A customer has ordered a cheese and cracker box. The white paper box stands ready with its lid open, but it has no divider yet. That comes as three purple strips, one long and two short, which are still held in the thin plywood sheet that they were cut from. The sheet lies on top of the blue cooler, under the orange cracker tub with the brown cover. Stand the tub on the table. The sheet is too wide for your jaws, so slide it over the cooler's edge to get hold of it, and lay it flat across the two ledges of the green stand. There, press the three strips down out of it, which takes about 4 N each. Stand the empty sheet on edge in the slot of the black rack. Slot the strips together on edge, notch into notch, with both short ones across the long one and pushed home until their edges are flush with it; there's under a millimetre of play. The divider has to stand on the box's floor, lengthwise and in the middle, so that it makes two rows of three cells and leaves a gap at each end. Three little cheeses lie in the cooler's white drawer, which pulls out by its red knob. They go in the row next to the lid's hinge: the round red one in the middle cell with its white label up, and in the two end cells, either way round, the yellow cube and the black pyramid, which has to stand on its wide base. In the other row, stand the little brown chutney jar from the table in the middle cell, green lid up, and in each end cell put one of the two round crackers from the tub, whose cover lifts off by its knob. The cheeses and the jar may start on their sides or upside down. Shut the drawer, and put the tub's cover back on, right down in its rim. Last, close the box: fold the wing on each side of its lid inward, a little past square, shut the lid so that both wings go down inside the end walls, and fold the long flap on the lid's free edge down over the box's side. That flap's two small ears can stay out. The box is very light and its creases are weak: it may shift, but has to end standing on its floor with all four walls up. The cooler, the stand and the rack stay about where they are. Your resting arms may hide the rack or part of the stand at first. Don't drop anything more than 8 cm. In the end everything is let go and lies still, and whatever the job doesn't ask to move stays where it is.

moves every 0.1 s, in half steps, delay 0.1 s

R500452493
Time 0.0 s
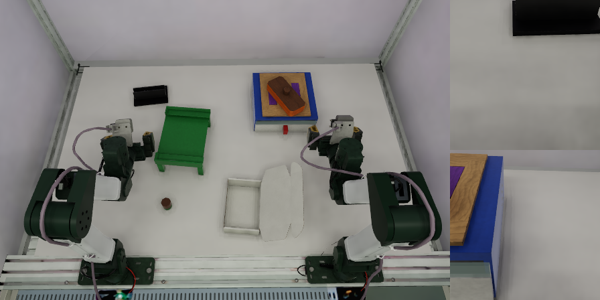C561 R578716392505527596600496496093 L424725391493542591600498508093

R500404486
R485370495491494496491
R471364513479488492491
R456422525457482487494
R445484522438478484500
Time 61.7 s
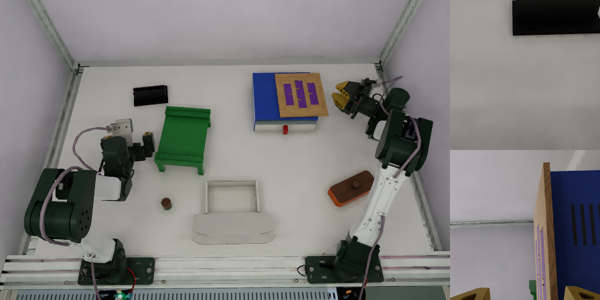C561 R587719429420501559500600497035 L424725391493542591600498508093

R484514493511490498500
R485510495508492497500
R486508497508492497500
R486510497506494499500
R486510497506494499500
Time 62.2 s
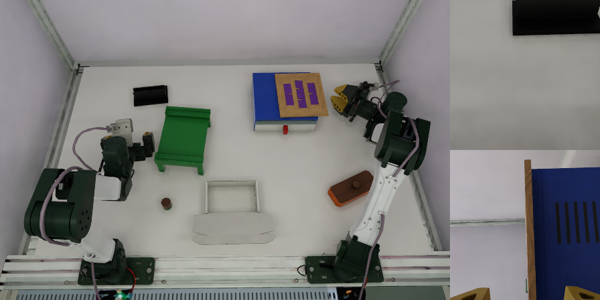C561 R587722428419501559499600496035 L424725391493542591600498508093

R487506498506494499500
R487500498508494497500
R487498498510494496500
R487498498510494496500
R487498498510494496500
R487498498510494496500
R487498498510494496500
R487496498508494497500
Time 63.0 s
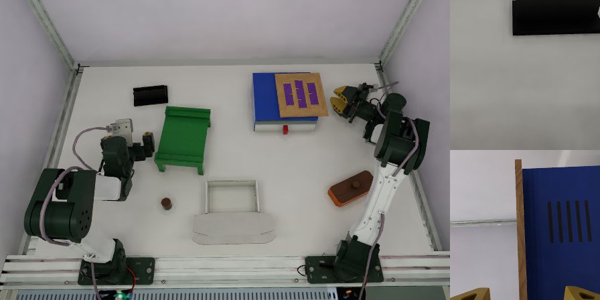C561 R587724428419501559498600496035 L424725391493542591600498508093

R492494498508494497500
R494492499506496499500
R494490499506496499500
R494492501504496500500
R496492500
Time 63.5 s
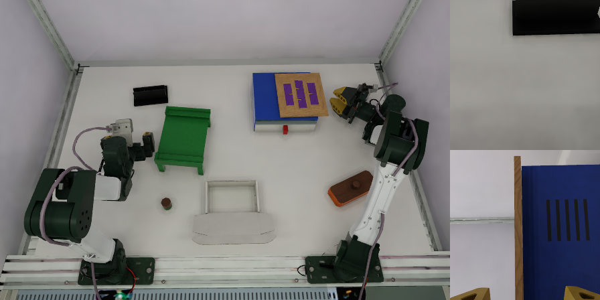C561 R587724428419501559499600498035 L424725391493542591600498508093

R496494500
R496492500
R496492500
R497492502
R497492502
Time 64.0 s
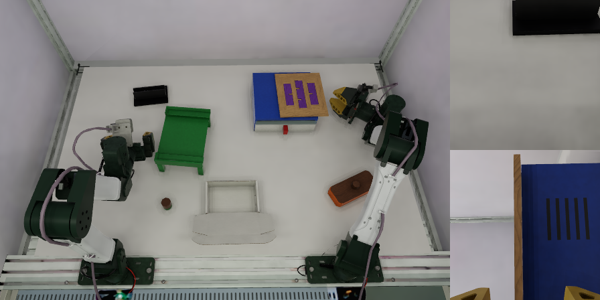C561 R587724428419500558499600497035 L424725391493542591600498508093

R495492503
R495492503
R497492502
R497492502
R497492502
R497492502
R497492502
R497492502
R498492504
R498492504
R498492504
R498494504
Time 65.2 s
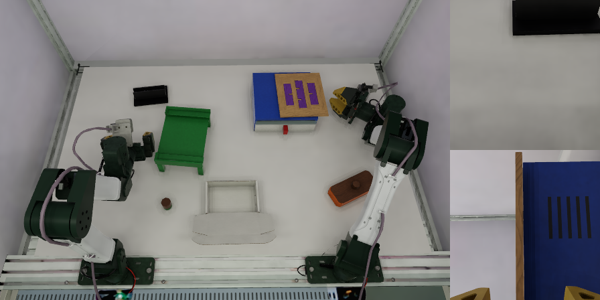C561 R587723428418500558499600498035 L424725391493542591600498508093

R498494504
R498494504
R498494504
R498494504
R497494502
R498496501
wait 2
R485498509
R471498518502496499500
R473498517
R472502520
